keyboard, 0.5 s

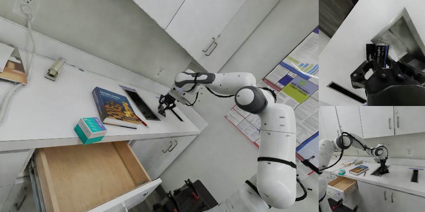R 269 348 1045, -2 100 2, -100 -2 -2, 40. Camera 404, 22 30 93, 81 -58 0

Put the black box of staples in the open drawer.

> r5 x40
